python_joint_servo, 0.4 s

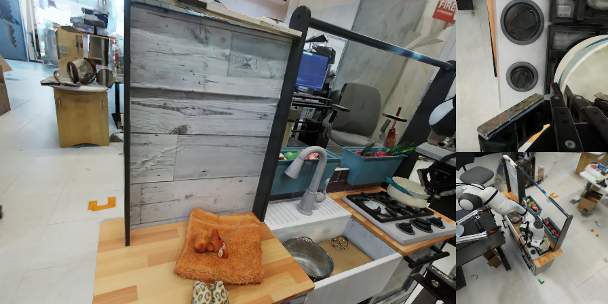R joints -23 67 -17 -74 22 139 43, 588 -417 190, 1 0 -100, 100 1 1, 7. Camera 270 496 497, 84 -40 -37, -36 -92 16
arm.servo_j([-0.398, 1.170, -0.291, -1.300, 0.382, 2.424, 0.751])
arm.gripper.move(0.007)

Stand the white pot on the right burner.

arm.servo_j([-0.391, 1.168, -0.299, -1.299, 0.378, 2.411, 0.759])
arm.gripper.move(0.028)
